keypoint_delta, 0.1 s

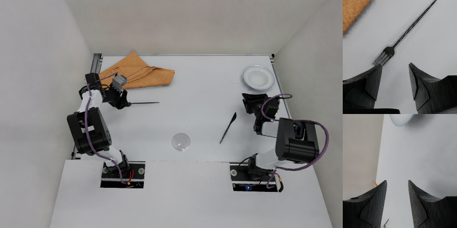R 369 852 539, 2 35 94, 28 90 -34, 37. L -269 845 522, 51 70 50, 75 -7 -66, 50. Camera 929, -2 89 46, 100 2 0

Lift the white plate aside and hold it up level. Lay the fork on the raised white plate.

R523495510516495499501487507 L499499524508504452545501470
